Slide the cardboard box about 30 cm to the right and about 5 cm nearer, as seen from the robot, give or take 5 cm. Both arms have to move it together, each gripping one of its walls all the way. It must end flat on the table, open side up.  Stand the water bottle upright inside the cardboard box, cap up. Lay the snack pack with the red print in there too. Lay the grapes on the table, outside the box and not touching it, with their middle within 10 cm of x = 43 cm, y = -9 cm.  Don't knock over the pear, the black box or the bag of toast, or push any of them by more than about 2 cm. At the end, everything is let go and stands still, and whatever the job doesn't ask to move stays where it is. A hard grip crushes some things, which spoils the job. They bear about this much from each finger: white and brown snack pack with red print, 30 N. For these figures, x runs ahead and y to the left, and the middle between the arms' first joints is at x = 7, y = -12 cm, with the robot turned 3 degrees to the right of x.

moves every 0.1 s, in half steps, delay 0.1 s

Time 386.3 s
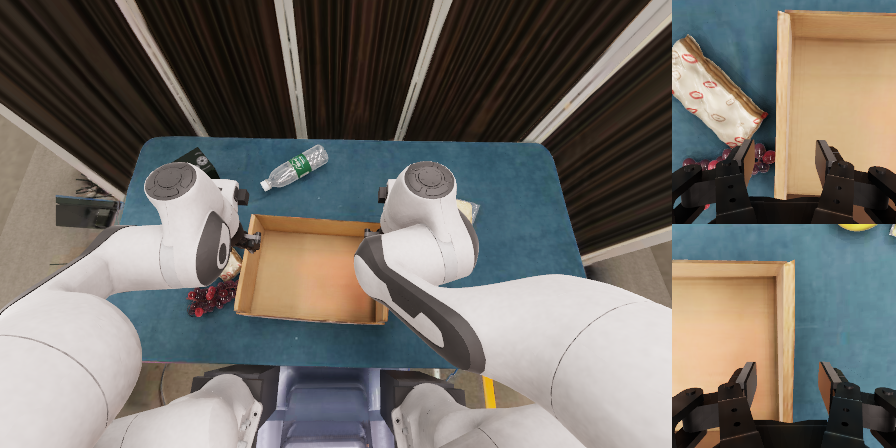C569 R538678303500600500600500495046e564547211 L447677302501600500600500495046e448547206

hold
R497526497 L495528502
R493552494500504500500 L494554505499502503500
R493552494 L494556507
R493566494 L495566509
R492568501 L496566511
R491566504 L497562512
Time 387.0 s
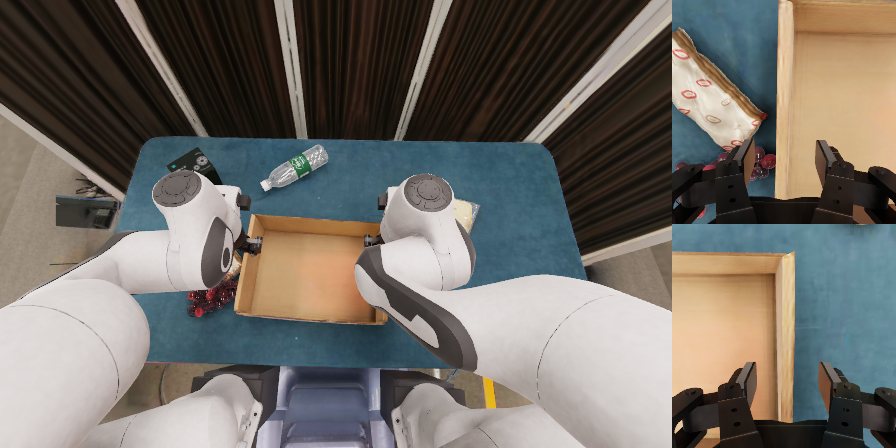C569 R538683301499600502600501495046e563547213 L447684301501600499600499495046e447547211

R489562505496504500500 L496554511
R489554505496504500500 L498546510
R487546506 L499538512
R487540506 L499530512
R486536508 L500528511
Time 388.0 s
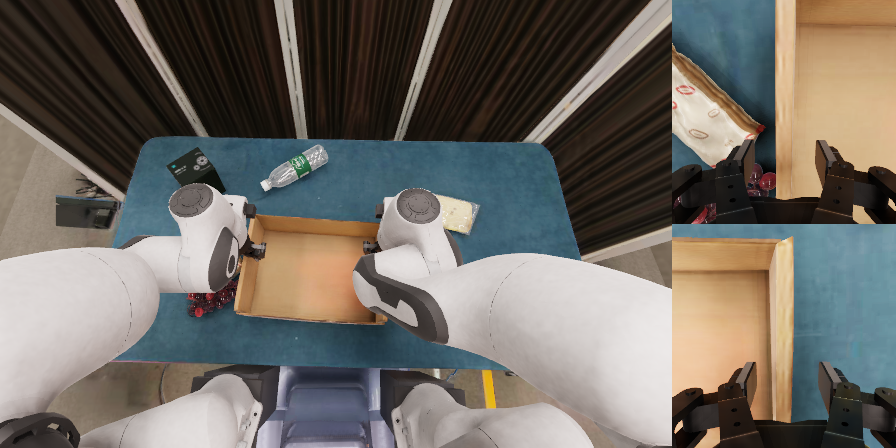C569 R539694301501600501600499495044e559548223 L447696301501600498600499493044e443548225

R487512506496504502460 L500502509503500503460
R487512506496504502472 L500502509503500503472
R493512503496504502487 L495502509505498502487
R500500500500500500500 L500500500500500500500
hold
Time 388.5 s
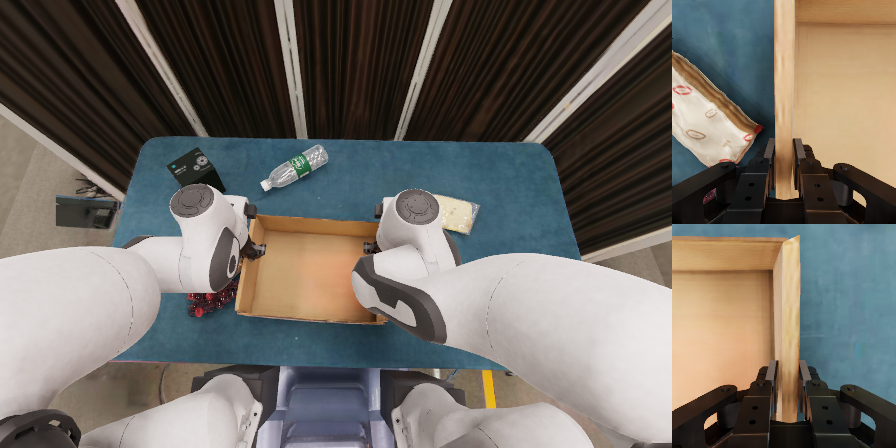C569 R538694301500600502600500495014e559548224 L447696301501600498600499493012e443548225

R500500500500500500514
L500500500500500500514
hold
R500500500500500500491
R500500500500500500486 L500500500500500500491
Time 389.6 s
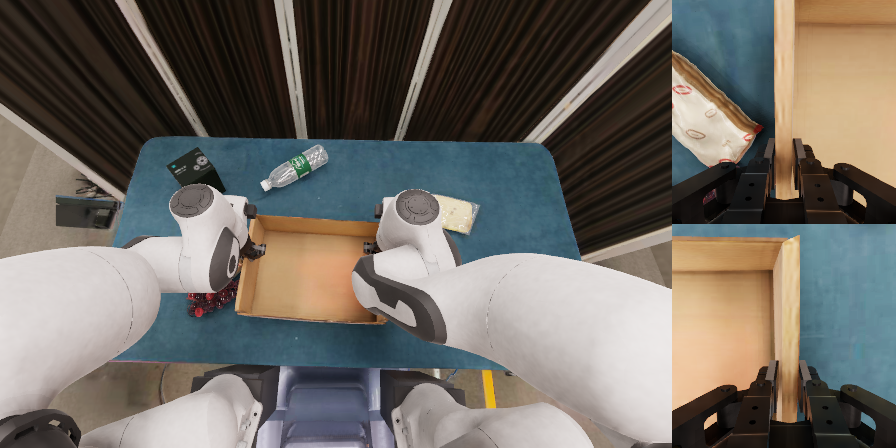C569 R538694301500600502600500495014e559548223 L447696301501600498600499493012e443548225

R545482482500498500486 L536482482501498502488
R573482476502498499487 L568486481501498502488
R595484473 L592488481
R619488467 L622492478501498502490
R633488465 L643496476500498500490
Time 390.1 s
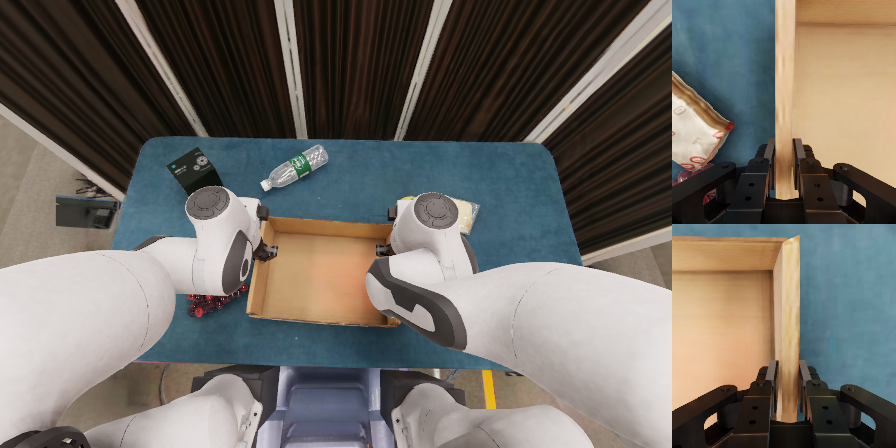C569 R550694299501600502600499495014e563548219 L459696299502600498600498493012e445548224

R650490464 L661498474498498501490
R659490464 L672498473
R670496474 L680500477497500499490
R673500484497498499490 L681502478
R671504490 L677504484495500498490
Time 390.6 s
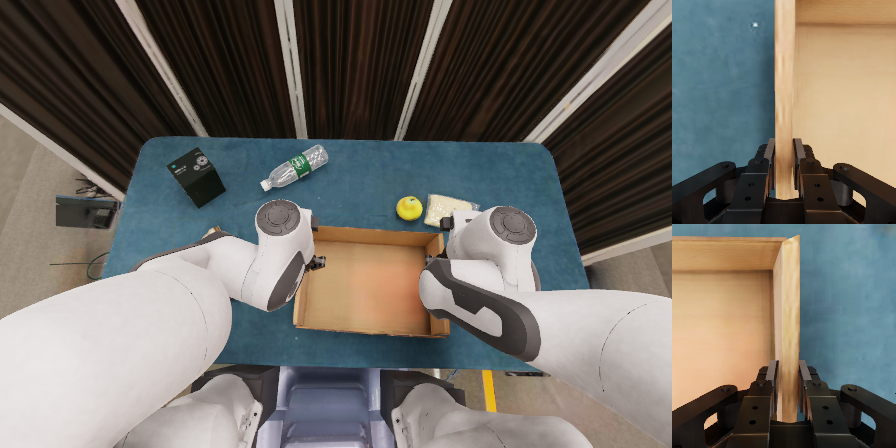C569 R577693293500600502600500495014e569547214 L486695293502600498600498493012e449548225

R666506494 L676506487493500499490
R654506501 L658508495493500499490
R643510506494498496490 L642510500
R613512513494498496490 L611512503496498502490
R587514518494498496490 L583514509
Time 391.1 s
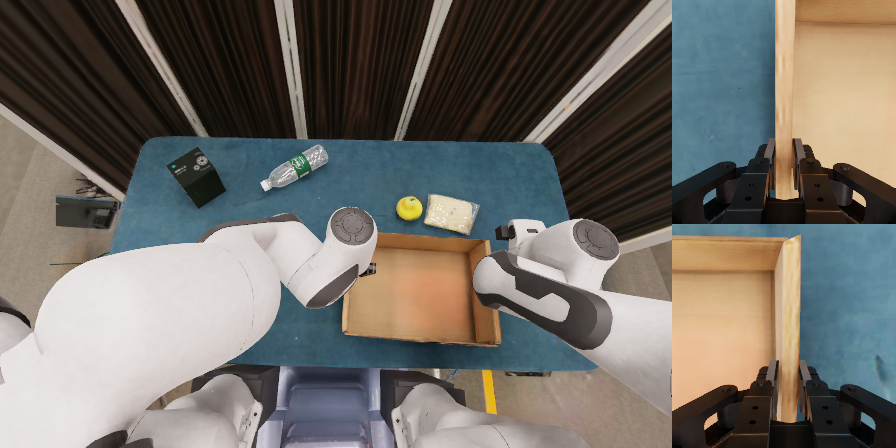C569 R608693288500600503600500495013e574548214 L517695290503600497600497493012e452551236

R551514521 L546512510500498504490
R527514521496500500490 L523508512501498506490
R506508517 L503504507502498505490
R497504512 L495502504
R495504513 L495502504
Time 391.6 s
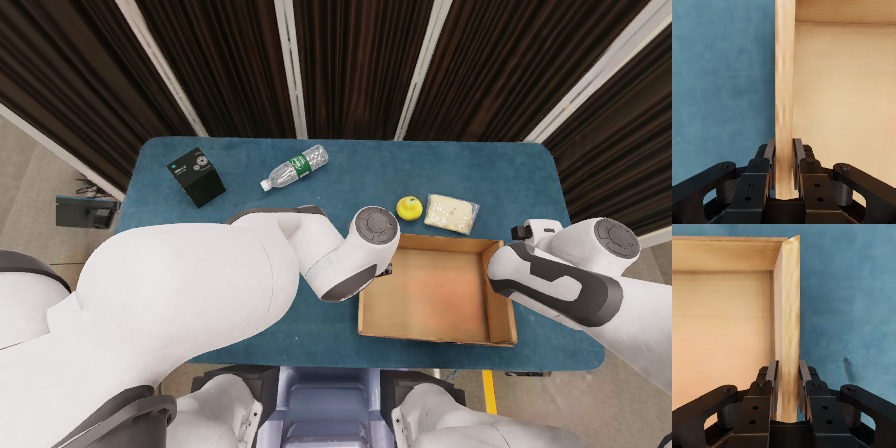C569 R613694289501600503600499495014e574548218 L522696290503600497600497493012e453553241

R495504513 L495502504
R495504513 L495502504
R495504513 L495502504
R495504513 L495502504
R495504513 L495502504
R496504511 L495502504
R497504508 L495502504
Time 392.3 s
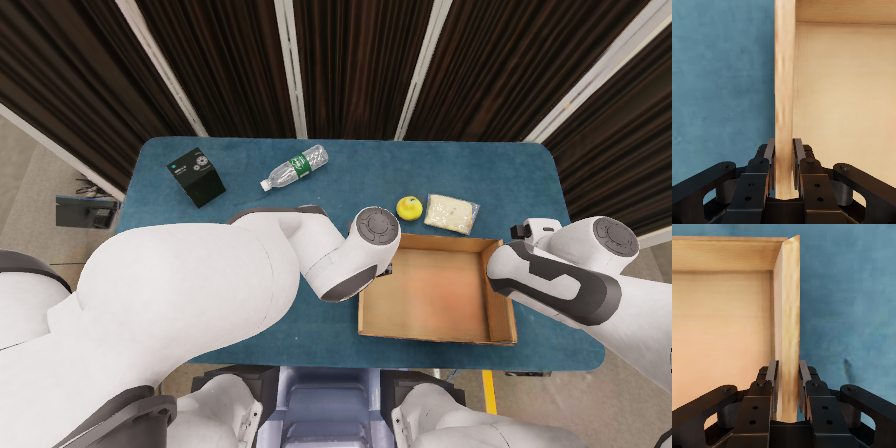C569 R613694290501600503600499495014e574548218 L522696290502600497600498494012e453553241

R496504506 L497502503
R498502501 L497502503
hold
R498502496
R498502496
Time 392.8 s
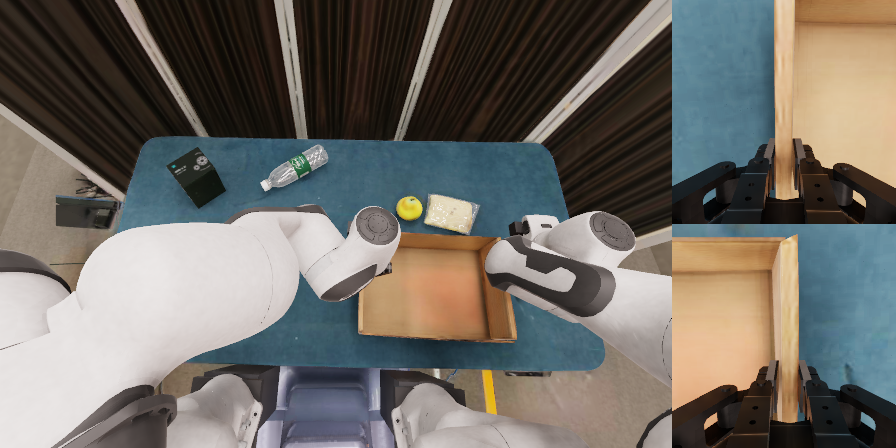C569 R613694291501600502600499495014e574548220 L522696290502600497600498494012e453553241

R498502496
R498500496501500502533 L498500501503502501534
R498500496501500502533 L498500501503502501534
R498500496501500502533 L498500501503502501534
R504498498502502499521 L500500500500500500522
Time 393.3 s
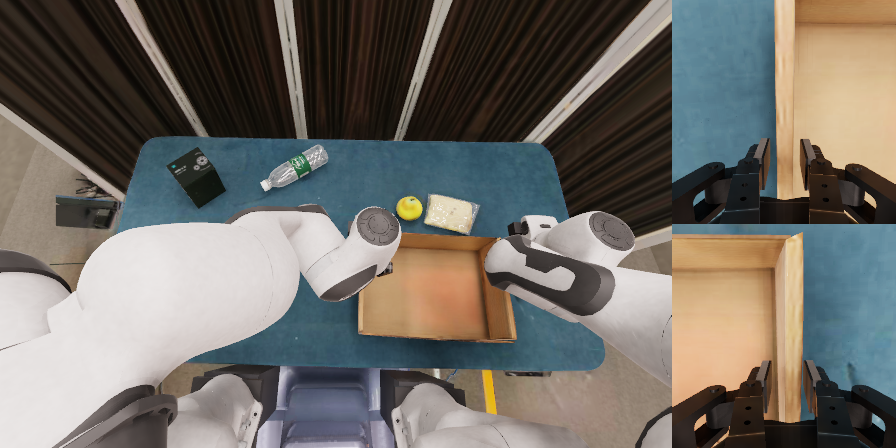C569 R612694291500600501600500496037e574548219 L522696290501600498600499493036e453553240

R506458499504504500509 L488460499503502501510
R505418498504504500500 L474422496504504505500
R511374486504512498500 L444386501506514504500
R517338475507518497500 L416360509508524503500
R533346441509542496500 L383386517509552500539
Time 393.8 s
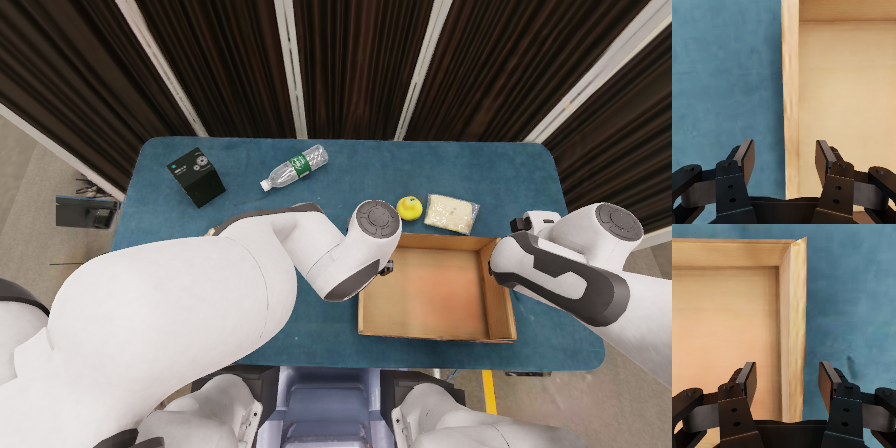C569 R612685290499600498600501494046e573548210 L519686291500600495599499488046e452551231

R544370408511560495500 L357424518510574498539
R563418380509572496500 L350468517507588497537
R570460363506576495500 L355498514503594497524
R571486361503576497500 L368512513501596497512
R569494364500576496500 L379514514501596497500
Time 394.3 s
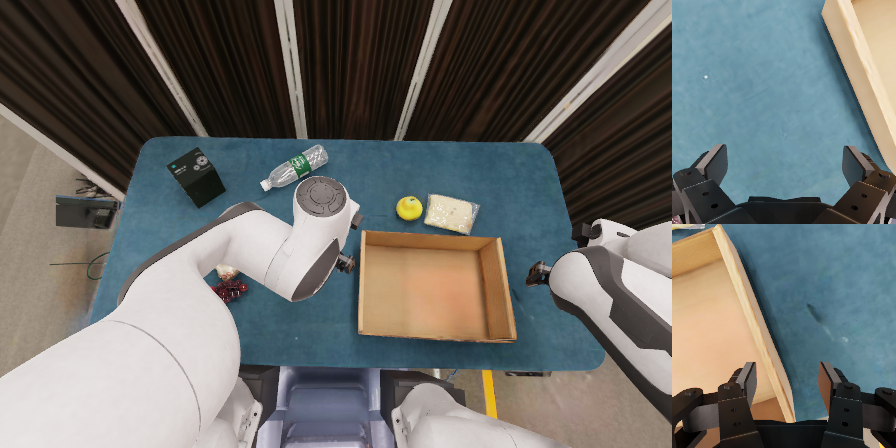C569 R623669273498600501589502455046e568550186 L492678296498600498579501439085e448547212

R572490372500574496500 L386510518503596497500
R576484376499574494500 L384506521505596496500
R576480385499568492500 L381504523505596498500
R572478391499562492500 L379502523505596498500
R561478407499546492500 L380502525505596498500
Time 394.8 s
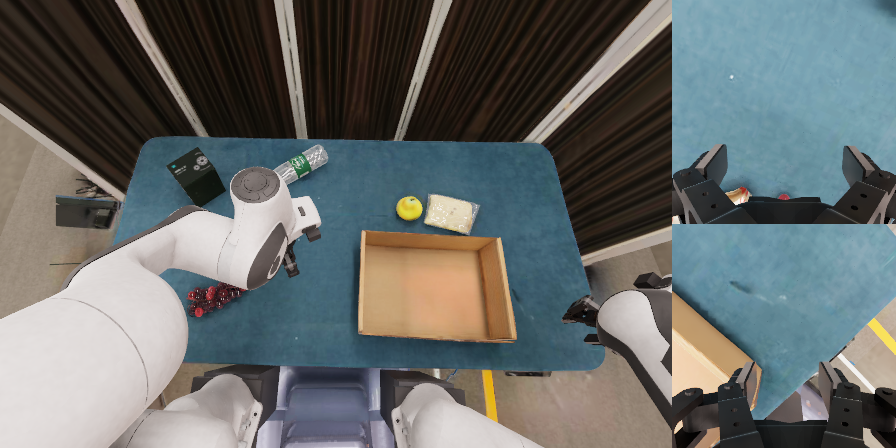C569 R636669252497600500562502422046e561551180 L470682300499600496530497405085e444547213

R554480419499532492500 L379502528505596498500
R539482441499518494500 L378504530505596498500
R526484455499508494500 L377506533505596498500
R513490479499504494500 L377510533505596498500
R504494494499504494500 L376516536505596496500
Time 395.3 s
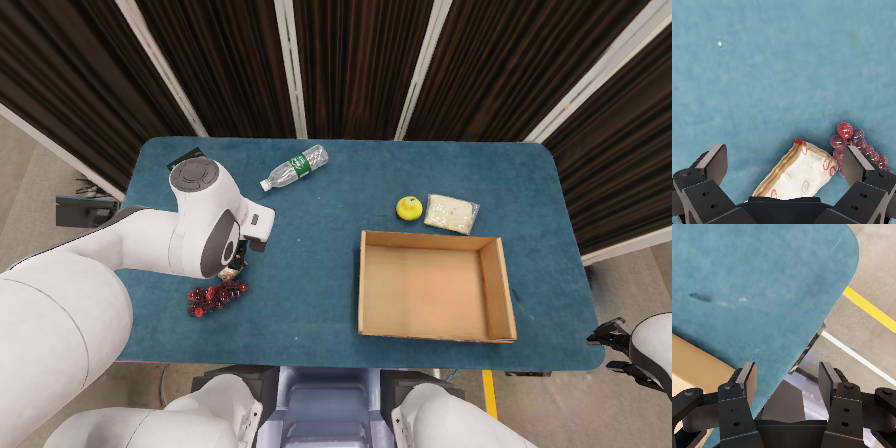C569 R642668244497600500553502415046e559551179 L446682305499600498469497405085e439547215

R503494497499502494500 L377524538503590497500
R502494495499502494500 L377532539504586498500
R504494494499504494500 L383544541503568501500
R505494491499504494500 L390554543503552501500
R505494491499504494500e496512471 L425566533502528499500
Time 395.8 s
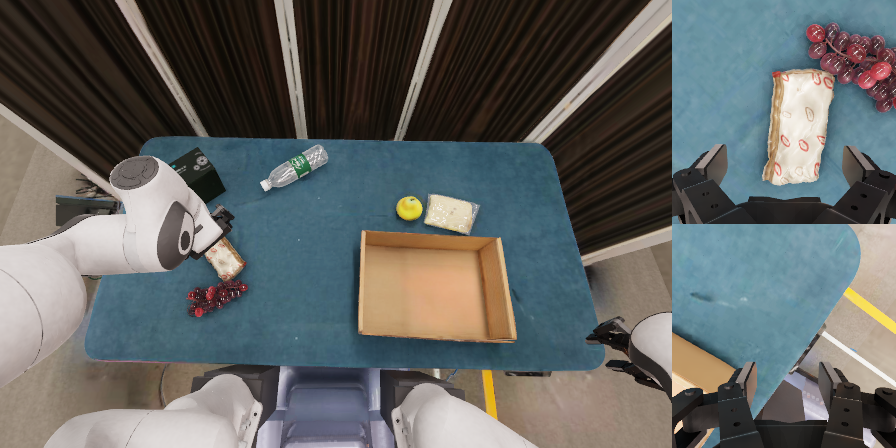C569 R642668244497600500554502416046e559552179 L424686309500600499428499431085e435547222

R505494491499504494500e496512471 L456576524502512499500
R503494492502504495500 L490562517
R500494496 L512544512505502496500
R498494496 L513518510505502496500
R495498498 L513496510505500498500
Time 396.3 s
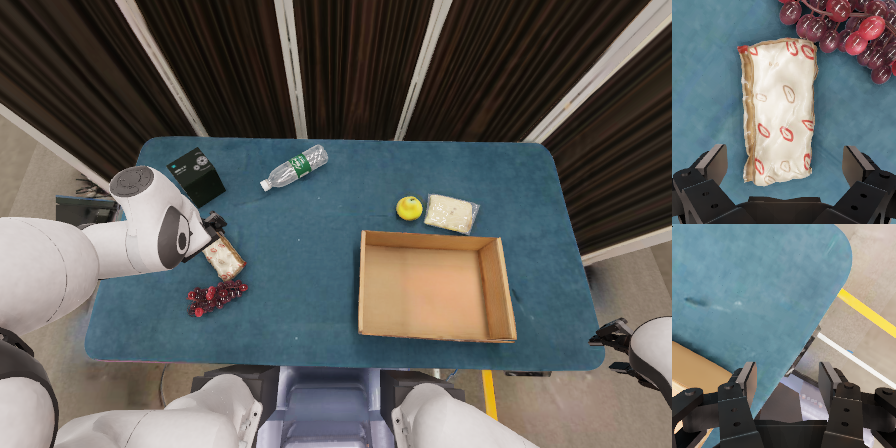C569 R643667243500600500552500415046e559552177 L419696309499600498424498435085e434549232

R493502499 L510490509
R493504499 L509490509
R496504500 L509490509
L509490509
L509490509
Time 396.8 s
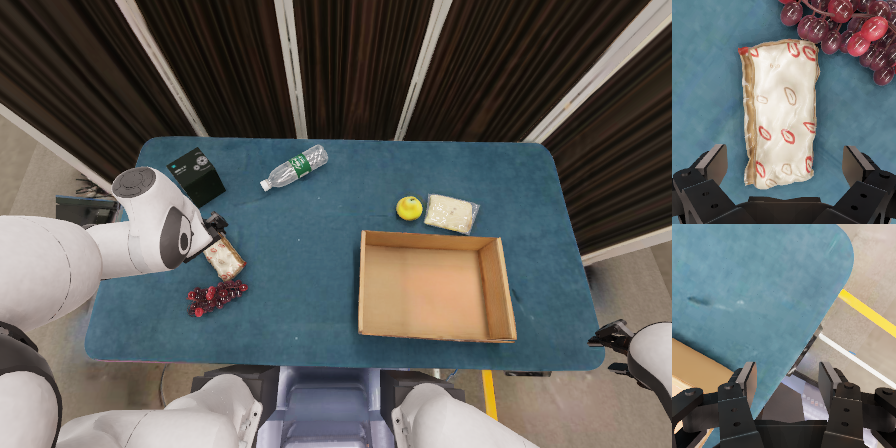C569 R642667243499600501552501415046e558553175 L420696309499600498424498435085e434549233

L509490509
L509490509
L507492506
L503492501
L499494498
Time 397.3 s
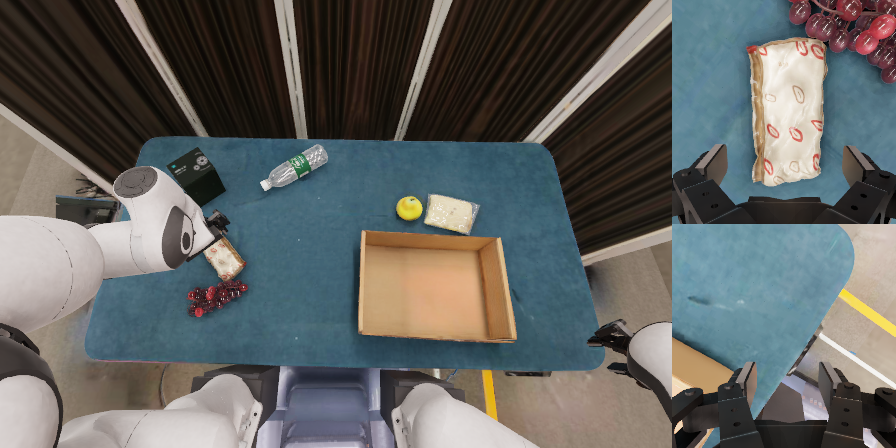C569 R642667243499600501552501415046e558553175 L421695311499600500424499435085e434549233

L496498495
L496500495
L499502494
L499502494
L502502495
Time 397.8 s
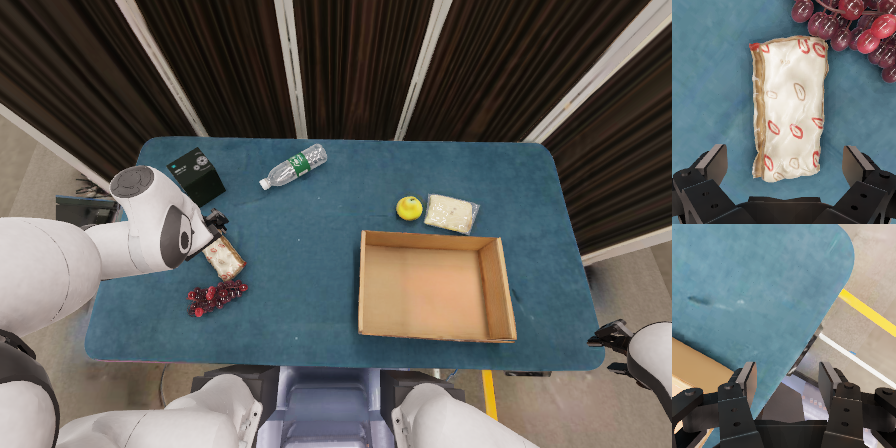C569 R642667243499600501552501415046e558553175 L421695311500600500425500434085e434549232

hold
hold
hold
hold
hold
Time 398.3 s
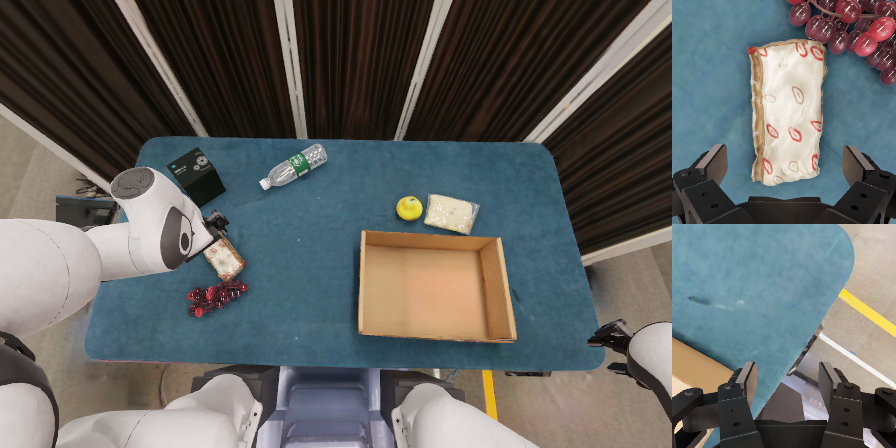C569 R642667243500600501552501415046e558553175 L421695310500600500425500434085e434549232

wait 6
L505528498
L511556495
L510584493
L507608497
L501608502
L497600508494502501500
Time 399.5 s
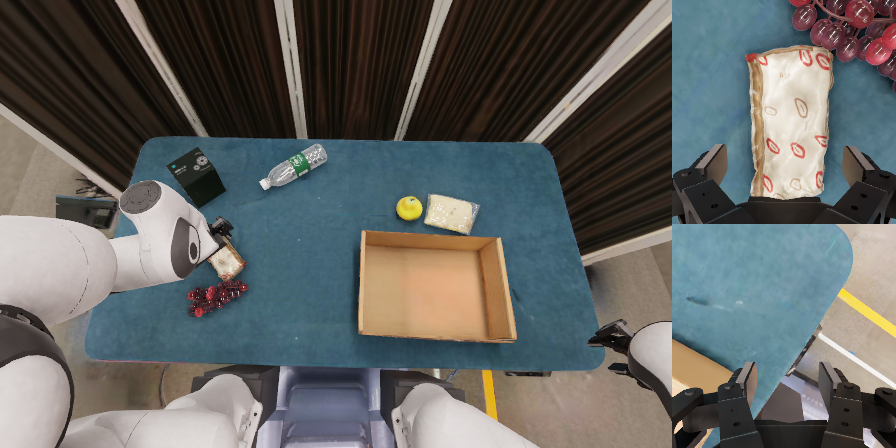C569 R642667243499600500552500414046e559553175 L423704308500600503425502434085e434551238

L495582513
L495564518
L494548520
L496540520
L497532519
